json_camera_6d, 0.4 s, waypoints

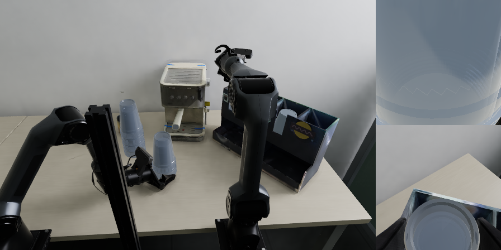R 220 -174 941, 44 15 89, 83 31 -46, 64. L -93 171 901, 70 -5 71, 66 43 -62, 99. Camera 664, 0 -83 -56
{"right": {"position": [0.220, -0.174, 0.941], "rotation": [0.341, -0.940, -0.012, 0.833, 0.308, -0.459], "gripper": 0.064}, "left": {"position": [-0.093, 0.171, 0.901], "rotation": [0.272, -0.903, -0.334, 0.658, 0.427, -0.620], "gripper": 0.099}}

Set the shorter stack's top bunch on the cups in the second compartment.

{"right": {"position": [0.216, -0.176, 0.933], "rotation": [0.347, -0.938, -0.011, 0.834, 0.314, -0.454], "gripper": 0.080}, "left": {"position": [-0.093, 0.171, 0.901], "rotation": [0.272, -0.903, -0.334, 0.658, 0.427, -0.620], "gripper": 0.049}}
